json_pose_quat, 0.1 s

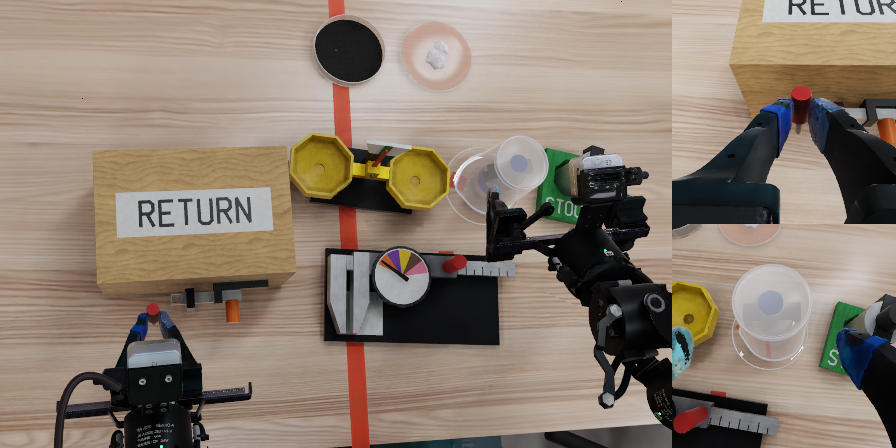R 345 -170 120, 75 8 -66, 11 -99 0, 89. L 218 222 103, 90 6 -44, 6 -100 -1, 11. Camera 152 207 873, 20 -20 -96, -4 -98 20
{"right": {"position": [0.345, -0.170, 0.120], "rotation": [0.021, -0.910, -0.049, -0.411], "gripper": 0.089}, "left": {"position": [0.218, 0.222, 0.103], "rotation": [0.018, -0.848, -0.024, -0.529], "gripper": 0.011}}

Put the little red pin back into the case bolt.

{"right": {"position": [0.345, -0.167, 0.120], "rotation": [0.022, -0.909, -0.048, -0.413], "gripper": 0.090}, "left": {"position": [0.226, 0.212, 0.104], "rotation": [0.018, -0.821, -0.018, -0.571], "gripper": 0.000}}
